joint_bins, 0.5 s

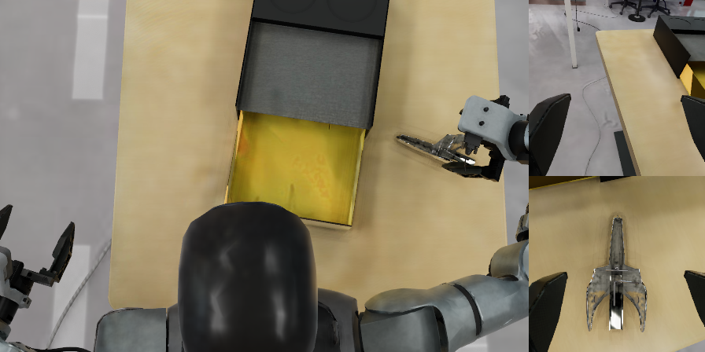R joints -35 -65 17 44 18 -12 82, 270 -298 81, 23 53 -81, 92 -40 0, 82. L joints 12 17 78 -41 -24 51 -81, 153 285 187, 91 -33 -26, -32 -94 8, 82. Camera 29 0 1027, 20 -1 -98, -4 -100 0

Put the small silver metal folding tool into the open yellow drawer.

133 132 129 125 126 129 119 255 128 128 128 128 128 128 128 255
